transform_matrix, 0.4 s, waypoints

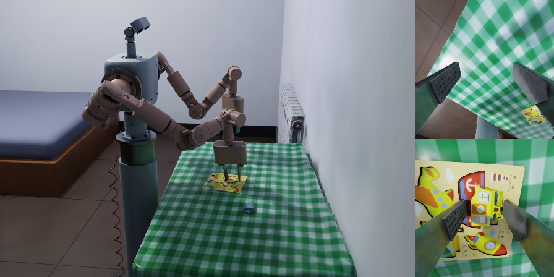R 450 14 21, 11 14 -98, 98 -19 8, 56. L 426 427 126, 2 2 -100, 68 -73 0, 82. Camera 518 -1776 869, -10 93 -34, 99 10 0
right matrix: 0.173 0.979 0.108 0.450 0.972 -0.187 0.139 0.014 0.156 0.081 -0.984 0.021; gripper: 0.056
left matrix: 0.729 0.684 0.019 0.426 0.684 -0.729 0.021 0.427 0.028 -0.002 -1.000 0.126; gripper: 0.082

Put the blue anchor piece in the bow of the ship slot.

right matrix: 0.180 0.977 0.110 0.457 0.972 -0.194 0.131 0.010 0.150 0.084 -0.985 0.021
left matrix: 0.729 0.684 0.021 0.426 0.684 -0.729 0.021 0.427 0.030 -0.001 -1.000 0.126
